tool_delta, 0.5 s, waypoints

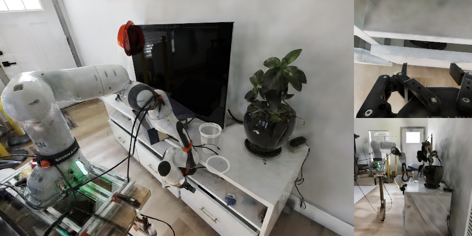R -11 919 686, 31 88 35, 74 0 -67, 79. Camera 1168, -4 52 85, 100 9 0

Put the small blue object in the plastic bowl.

R492552455499512502499
